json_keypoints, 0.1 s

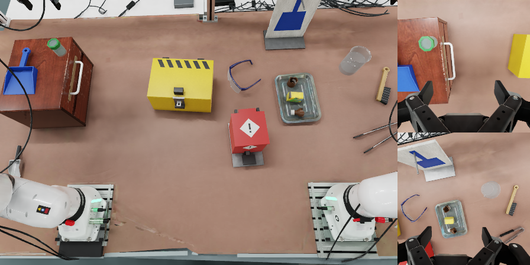R 591 -537 433, 2 6 -100, -21 -98 -6, 88. L 577 506 476, 5 1 -100, -4 -100 -1, 88. Camera -39 5 1038, 32 4 -95, -1 -100 -5
{"right": {"points": [588.0, -543.8, 552.9, 602.2, -483.8, 436.5, 579.3, -589.5, 429.7]}, "left": {"points": [571.7, 505.1, 596.4, 574.9, 452.3, 475.8, 579.5, 560.6, 477.2]}}

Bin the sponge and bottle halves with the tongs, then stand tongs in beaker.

{"right": {"points": [588.7, -550.5, 544.7, 599.6, -490.5, 428.1, 579.6, -596.9, 421.8]}}
